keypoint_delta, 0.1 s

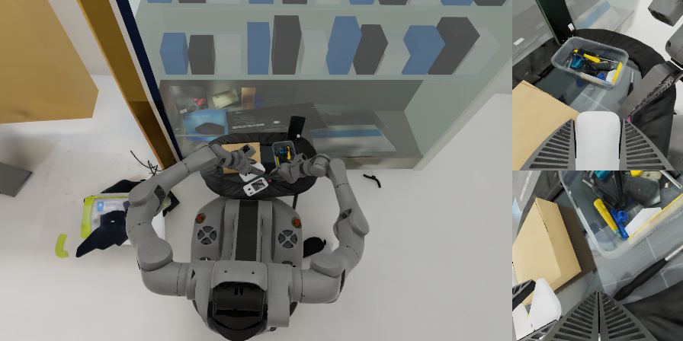R 106 1290 769, -57 77 28, 69 64 -34, 0. L 39 1241 790, 54 77 33, 53 -1 -85, 62. Camera 1326, 2 85 53, 100 -2 0

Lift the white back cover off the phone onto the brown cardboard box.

R505489496499499499499499500 L493495524491502509503501490
